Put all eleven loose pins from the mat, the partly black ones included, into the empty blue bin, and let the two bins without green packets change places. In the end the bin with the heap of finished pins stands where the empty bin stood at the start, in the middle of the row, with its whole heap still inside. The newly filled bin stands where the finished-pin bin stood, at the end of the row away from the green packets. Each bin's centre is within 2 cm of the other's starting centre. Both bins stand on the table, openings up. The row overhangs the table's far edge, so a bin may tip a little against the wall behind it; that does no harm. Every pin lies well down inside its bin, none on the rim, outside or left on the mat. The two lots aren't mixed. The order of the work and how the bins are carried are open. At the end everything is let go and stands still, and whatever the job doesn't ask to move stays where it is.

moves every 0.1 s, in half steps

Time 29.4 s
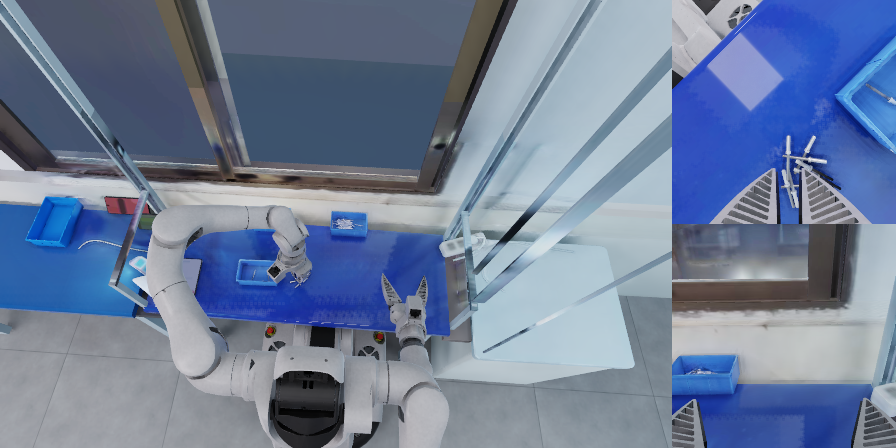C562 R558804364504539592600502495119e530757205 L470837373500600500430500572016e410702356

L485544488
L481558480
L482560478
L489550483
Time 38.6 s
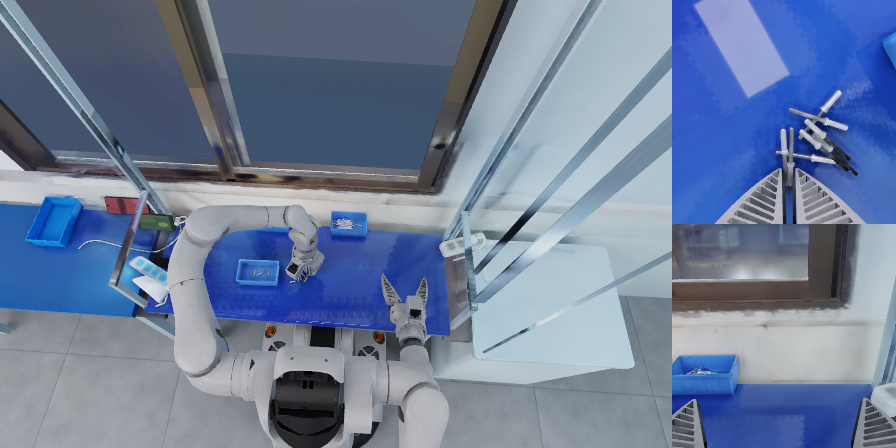C562 R558804364504539592600502495119e530757205 L479852384500600499415501553006e425709361

L497468499
L490438498500496500494
L479416504502492499494
L453416508502482499494
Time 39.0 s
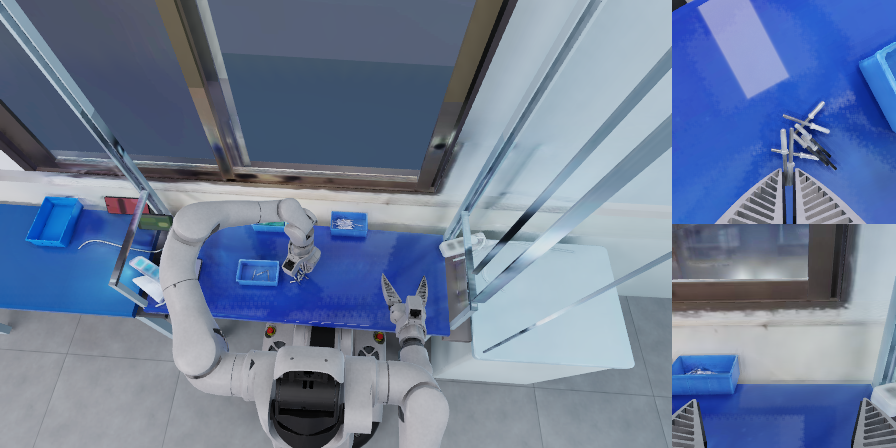C562 R558804364504539592600502495119e530757205 L475840383500600498413501549006e419703359

L431424510502474499494
L407458511502466499494
L396484512502460499494e397502460
L394496507500458500494e399516455
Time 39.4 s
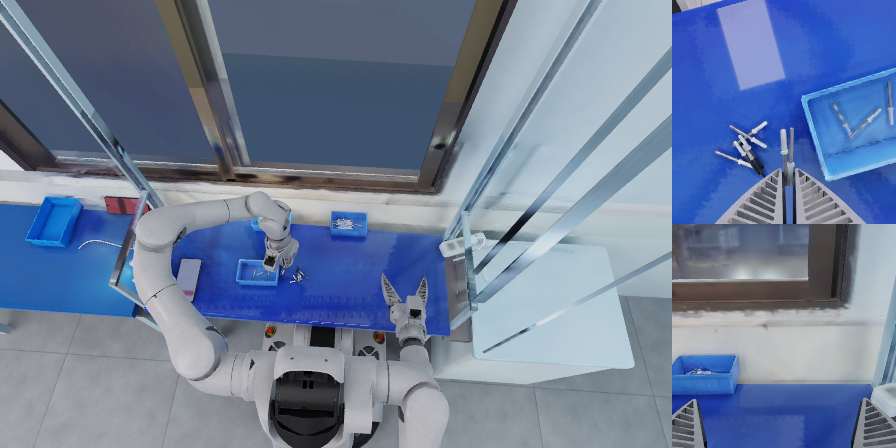C562 R558804364504539592600502495119e530757205 L456833385500600499404500527006e402698352

L397502501499460498494
L414504499499468498494
L435498504502474499494
L469496505502486499494
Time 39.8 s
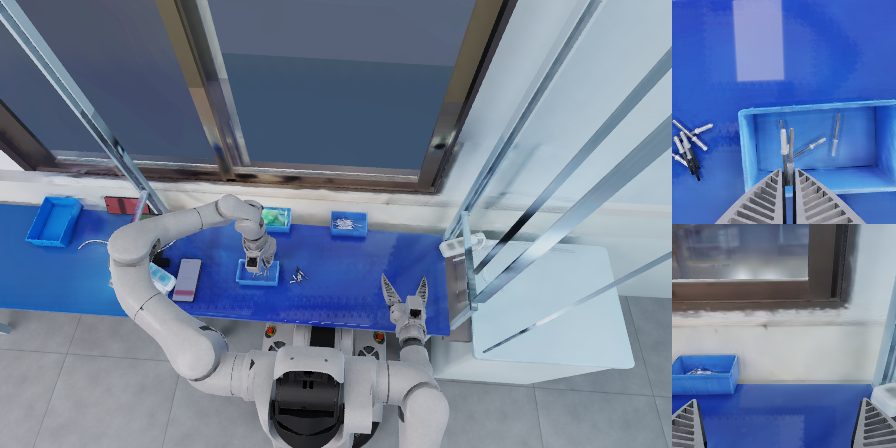C562 R558804364504539592600502495119e530757205 L440834385500600499400500507006e389700344

L492496502
hold
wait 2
L503528501
L502558499
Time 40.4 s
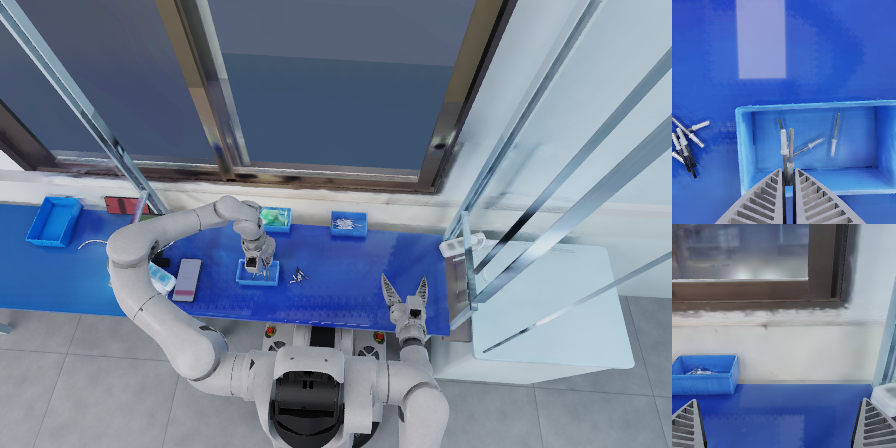C562 R558804364504539592600502495119e530757205 L440837385501600500400501506006e389702344

L497572499
L499570498
L499542498498500501514
L498516496498500501510
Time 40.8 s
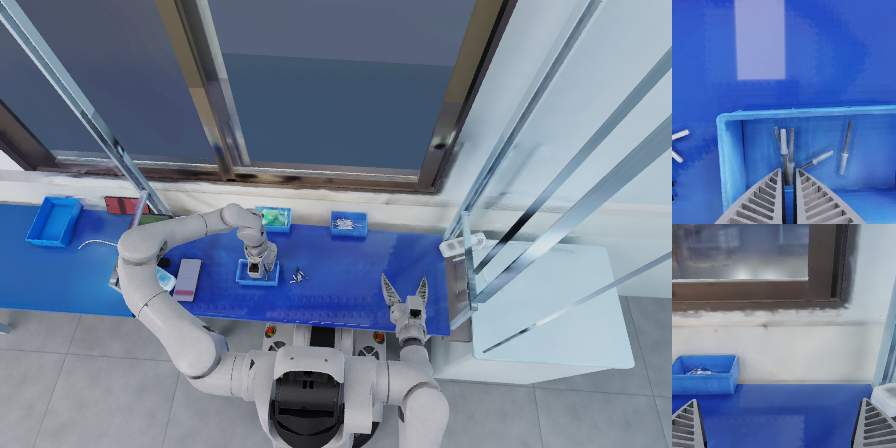C562 R558804364504539592600502495119e530757205 L440847385501600499400501505011e391707347

L500504500500500500508
hold
hold
hold
L500476500
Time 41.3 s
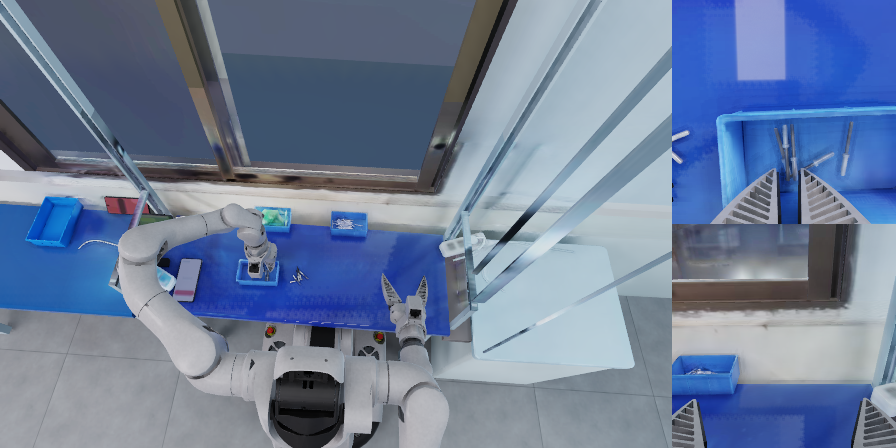C562 R558804364504539592600502495119e530757205 L440847385501600499400501505014e391706347

L498450501
L514428497502490499500e480472479
L531418495502480499500e486468480
L566454484502458499500
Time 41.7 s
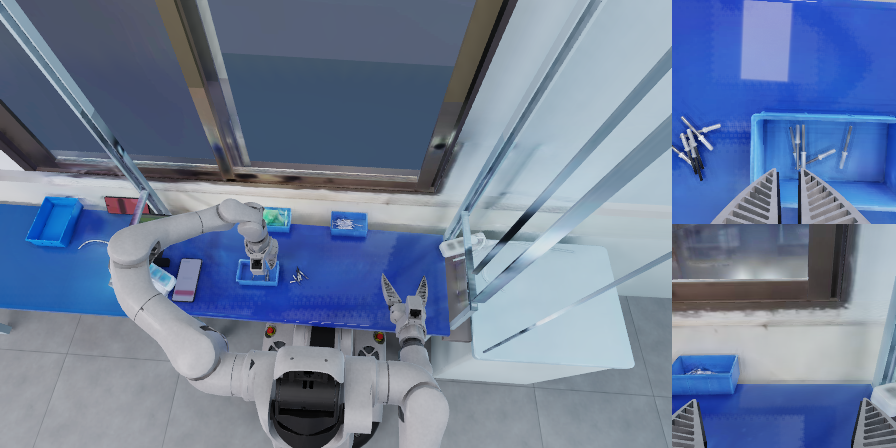C562 R558804364504539592600502495119e530757205 L445835383501600499400501493014e389702345

L595490479503440501500
L602510466501436502500
L600514463498436501500
L576512468498452501500
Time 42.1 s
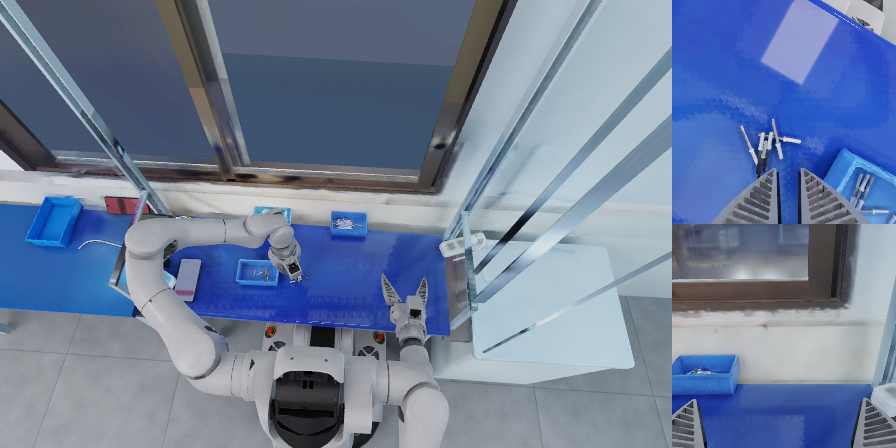C562 R558804364504539592600502495119e530757205 L464835378501600500413501451014e397703350

L554512475498466501500e552498527
L530506485498484501500e532492515
L508498498
hold
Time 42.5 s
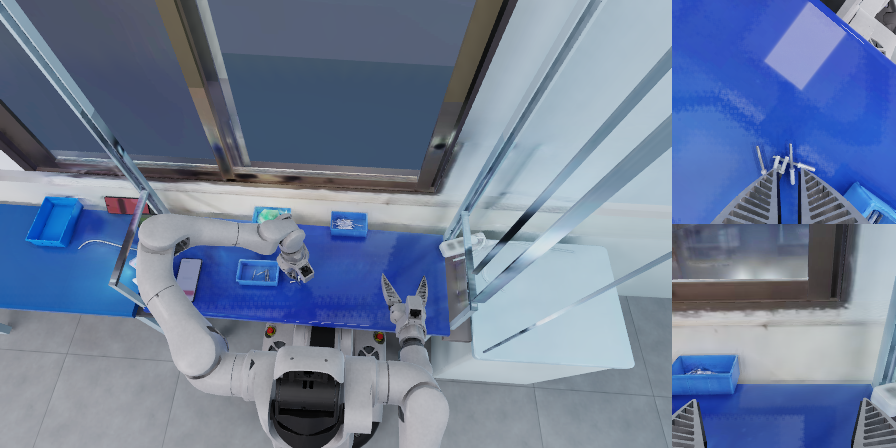C562 R558804364504539592600502495119e530757205 L470836375501600499419500442014e403704354

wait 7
L504522494500510500500
L506544486500522500500
L507558478500528500500
L509560478499530498500
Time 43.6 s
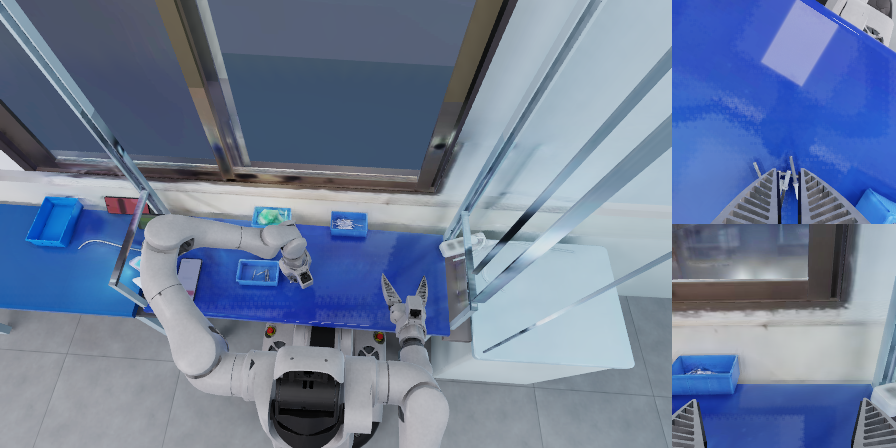C562 R558804364504539592600502495119e530757205 L471844374501600501411501455014e405706355

L505552484497518499500
L502542490e521516510
L501532497e517508507
L501522497
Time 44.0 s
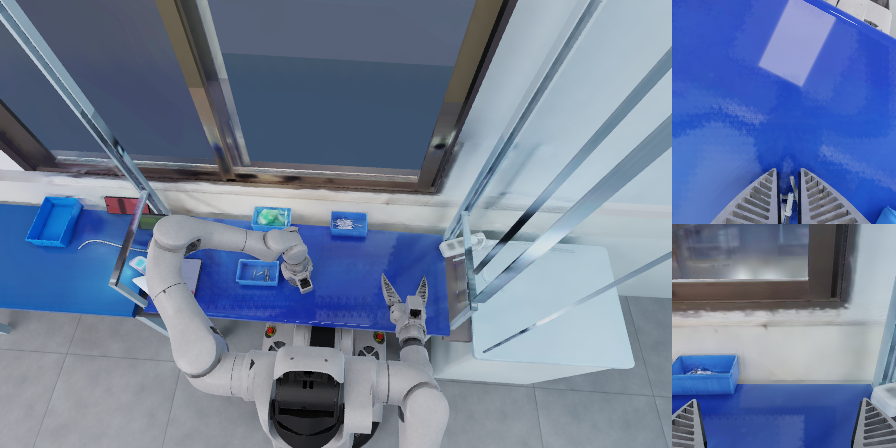C562 R558804364504539592600502495119e530757205 L472851373501600500409501459014e408709357

L500514496
L497510495
L497508495500500500485
L497506495500500500485
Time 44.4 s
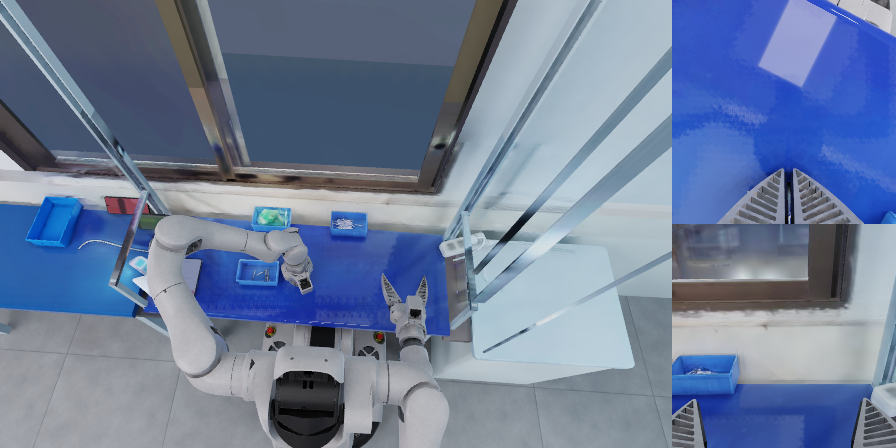C562 R558804364504539592600502495119e530757205 L472852372501600500409501459002e409710357

L498504496
L499504498
L499504498
L499504498
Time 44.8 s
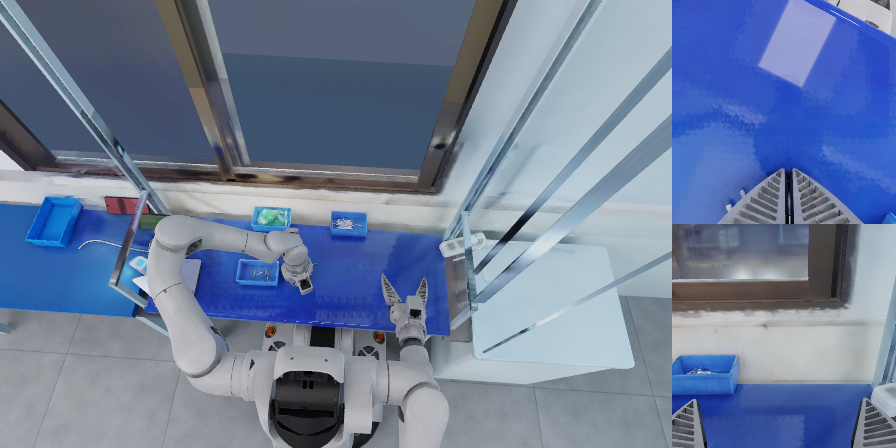C562 R558804364504539592600502495119e530757205 L472852372501600500409501459002e408709357

L499486498
L499468498
L484436504500514500498
L471412508500528500498
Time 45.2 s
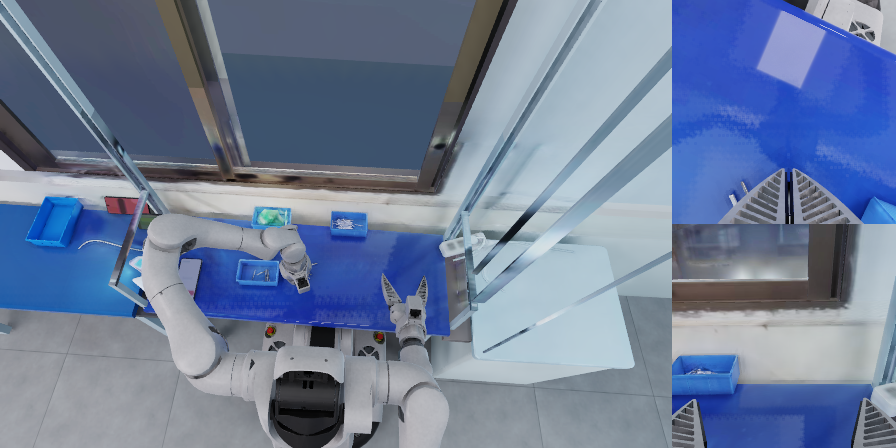C562 R558804364504539592600502495119e530757205 L470844371501600499406500466002e405705355

L450418516502546499498
L440430519502556499498
L429460518500562500498
L424484523502568499498
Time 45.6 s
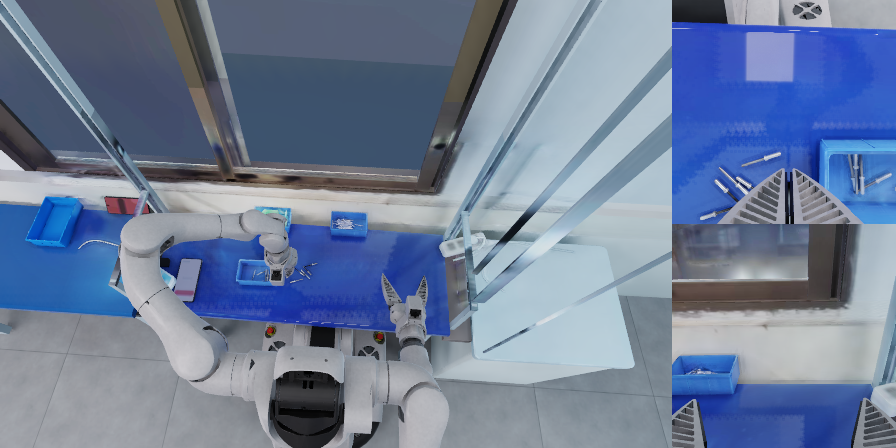C562 R558804364504539592600502495119e530757205 L457834375501600500400501508002e397696348

L421496517500570500498
L422498515498570501498
L420500511498570501498
L422498510498570501498
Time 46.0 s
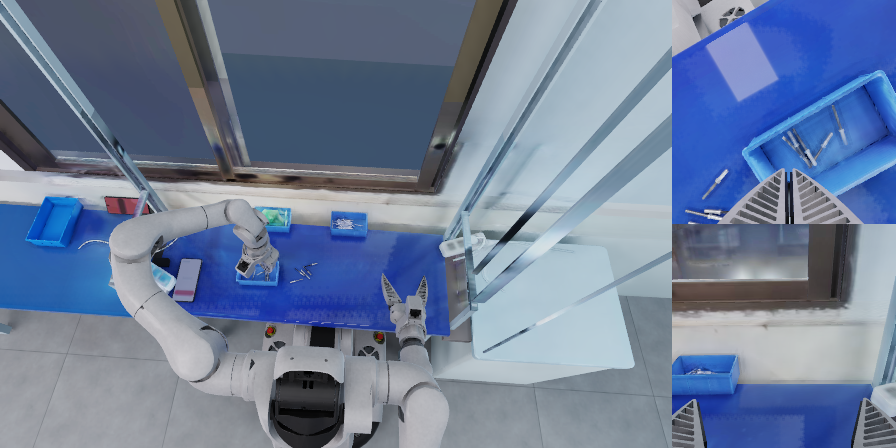C562 R558804364504539592600502495119e530757205 L442833380501600501419500558002e391696345

L421502504496568502498
L421506500496566502498
L434506493494554501498
L441502494496550502498e475488472
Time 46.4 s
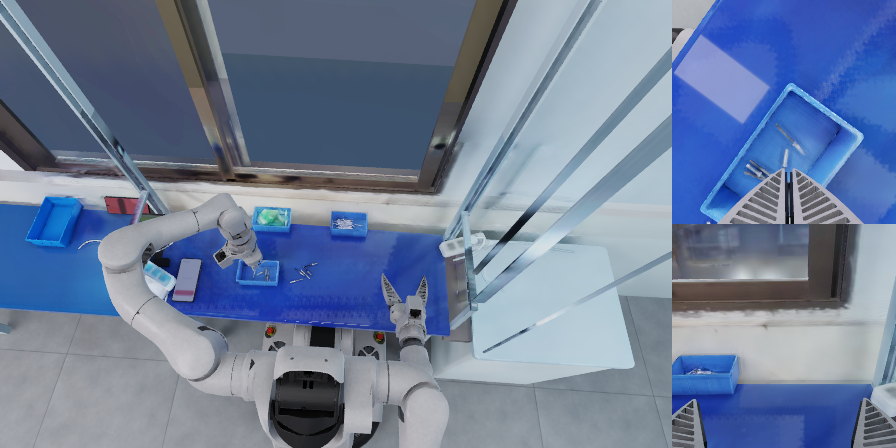C562 R558804364504539592600502495119e530757205 L429835382500600500446500584002e385699340

L462498495496532502498e488482481
L489490501499514498498
L502492504
hold
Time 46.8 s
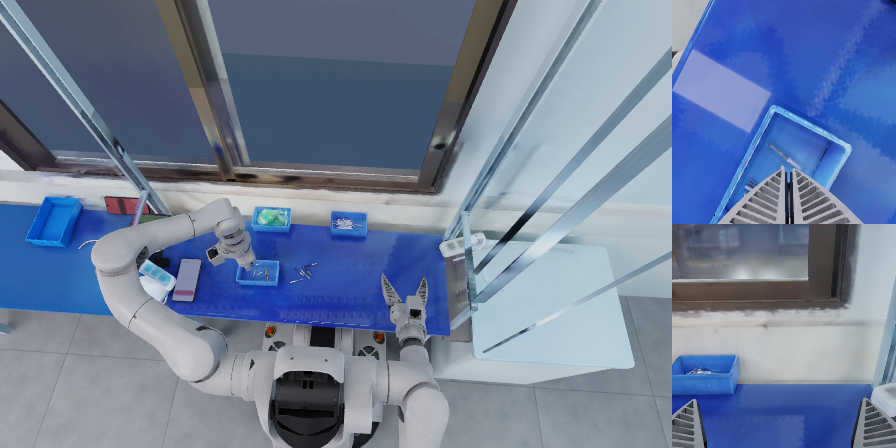C562 R558804364504539592600502495119e530757205 L426834382500600499455501589002e384697338

hold
hold
L500528500
L500556500
L496570497
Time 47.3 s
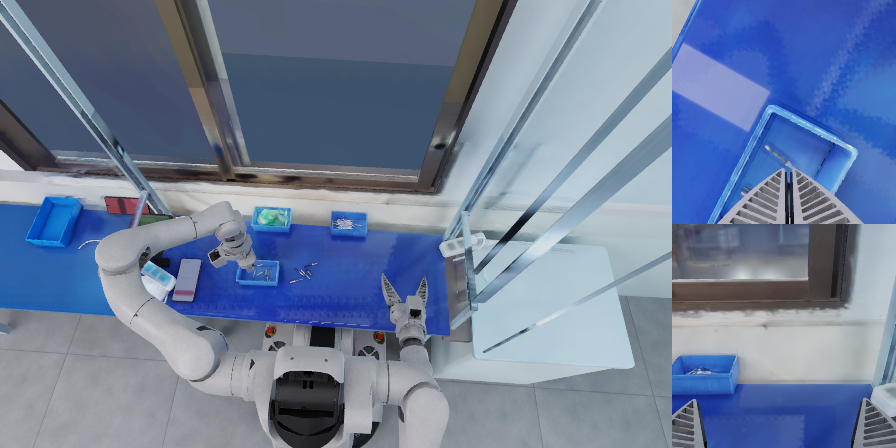C562 R558804364504539592600502495119e530757205 L426840382501600500455501589002e384700340

L496568497
L498540496499500503514e515512517
L498514496499500503510e512498510
L504500503500500500507
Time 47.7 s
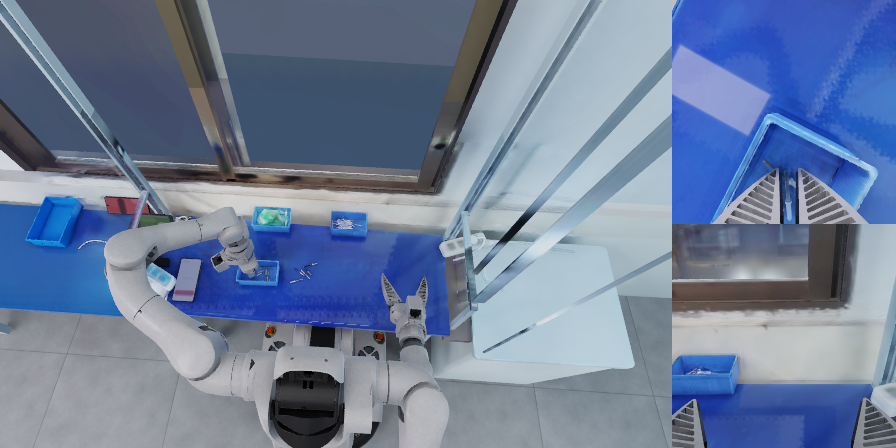C562 R558804364504539592600502495119e530757205 L426847381499600499455501589011e386703343

L502498504
hold
hold
L500476500
L500450500
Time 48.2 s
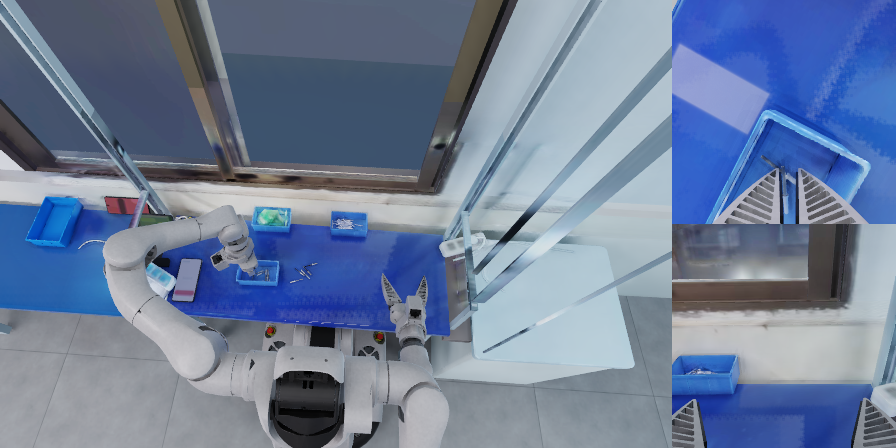C562 R558804364504539592600502495119e530757205 L426844382499600499455501589011e387701343

L521432496500502500507
L541424497502504499507
L572456495502510499505e545460522
L597492491500514500500e573474546
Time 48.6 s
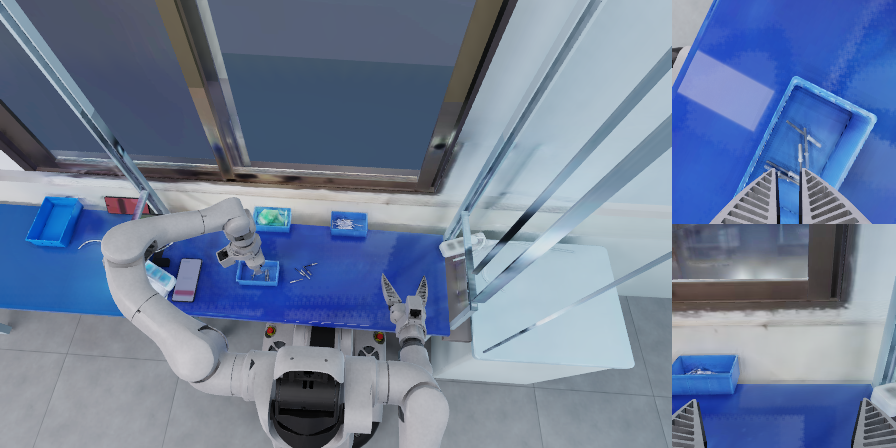C562 R558804364504539592600502495119e530757205 L437834380500600498458502591016e391695344

L610504496503516501500
L611510493501514502500
L605514485498514501500
L603514486500514500500
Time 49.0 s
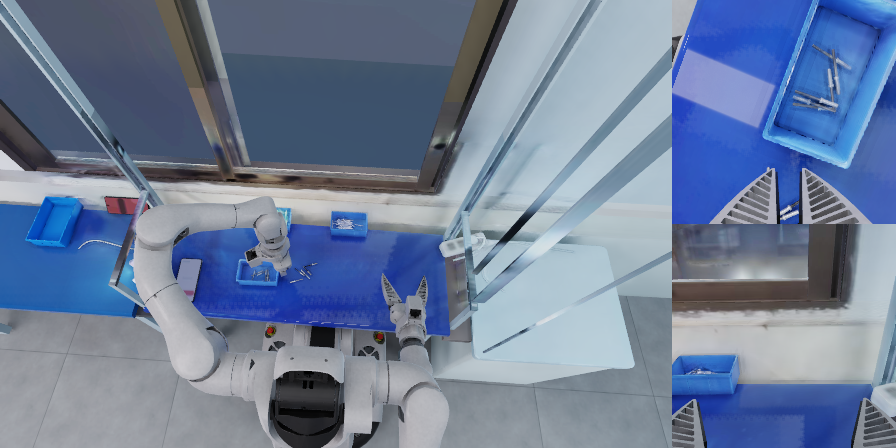C562 R558804364504539592600502495119e530757205 L458835379500600499466501594016e407694353

L579512487500510500500e578492526
L557508489500508500500e565488514
L530500501
L511498504
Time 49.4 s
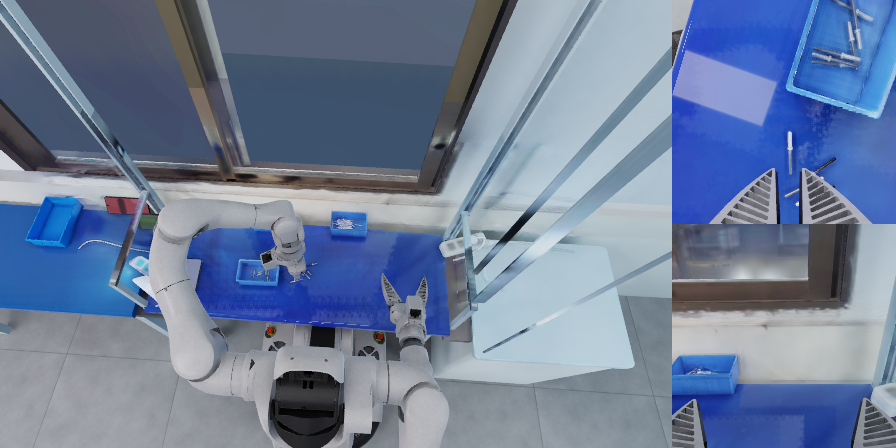C562 R558804364504539592600502495119e530757205 L468837377500600499471501596016e417693356

L502498504
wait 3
L493520499
L485542497
L476556492498498501500
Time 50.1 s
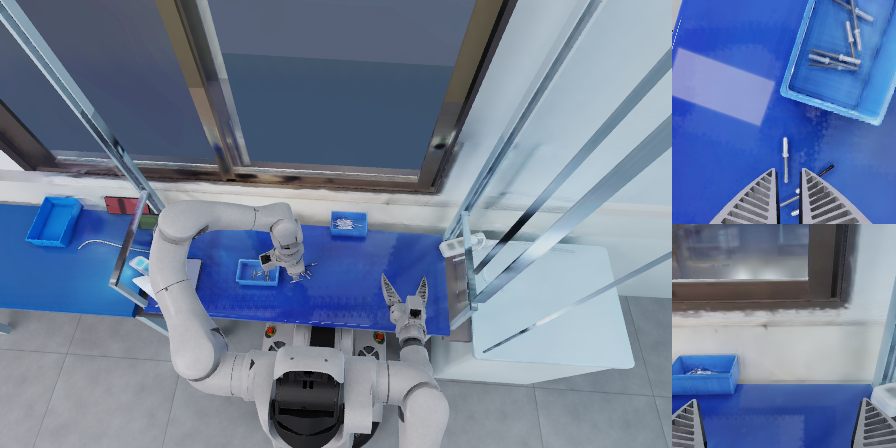C562 R558804364504539592600502495119e530757205 L466841377500600500470500596016e416695356

L478558491
L487550496
L496542496
L497530499
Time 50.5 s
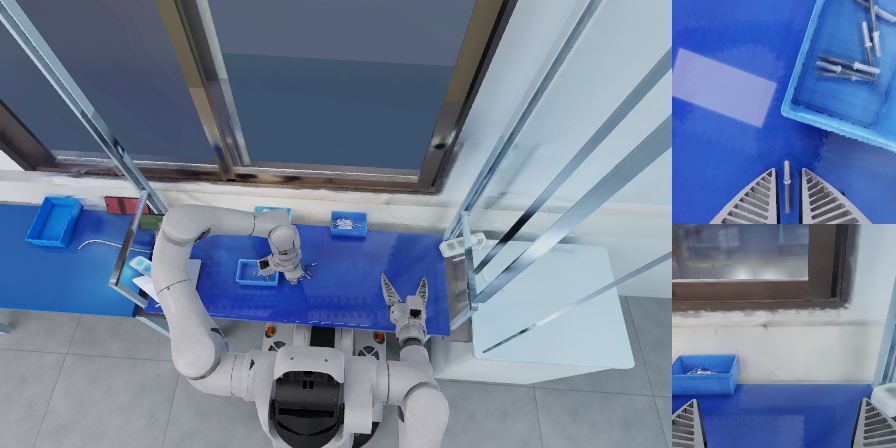C562 R558804364504539592600502495119e530757205 L464850376500600499470501595016e416701358

L496524497
L497514499
L497510499
L498506501501500502484
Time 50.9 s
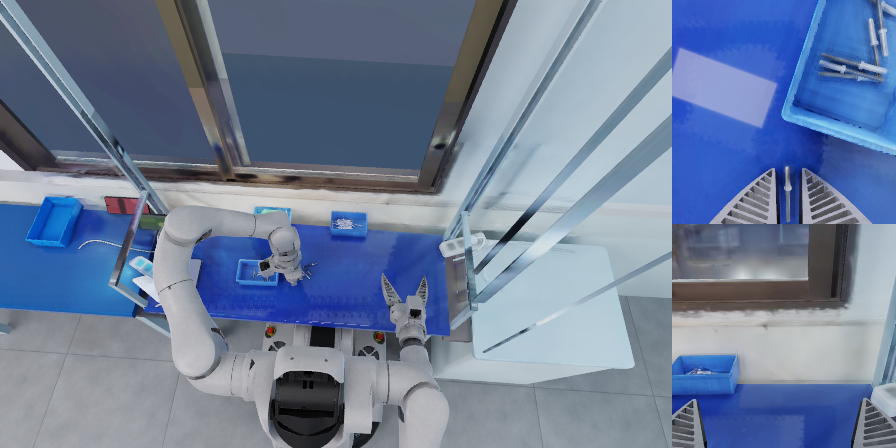C562 R558804364504539592600502495119e530757205 L464852376500600499470501595010e417703358

L498504501501500502484
L498504496
L500502496
L500502496
L500486496
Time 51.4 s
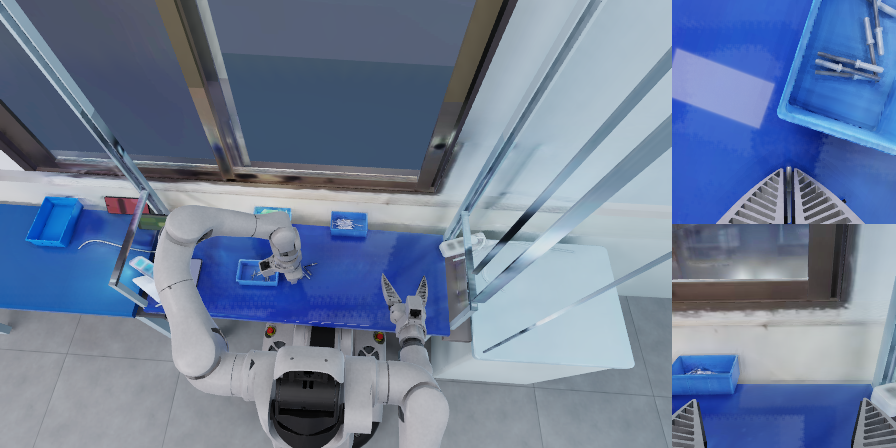C562 R558804364504539592600502495119e530757205 L464852376499600499470500595004e417702358

L498470496
L489428501500482500496
L480398501500464500496
L464416514504446500496
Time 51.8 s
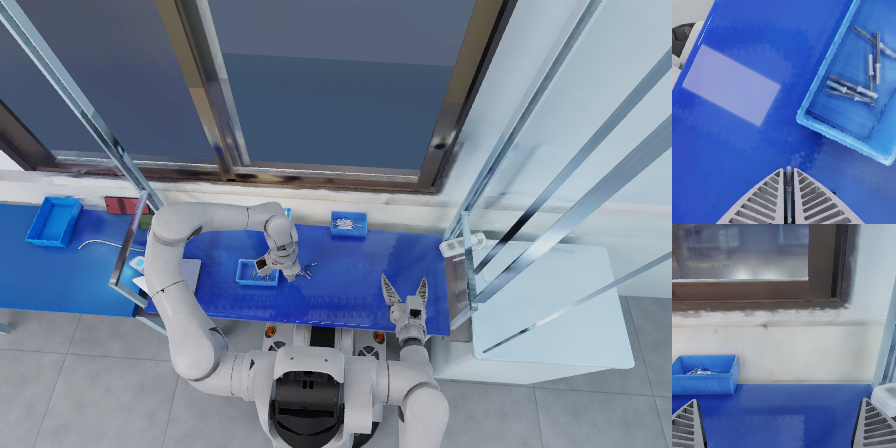C562 R558804364504539592600502495119e530757205 L461838375499600498452502588004e412695355

L454444516504432500496
L450474516502424499496
L454488519504420498496
L453496517504420500496
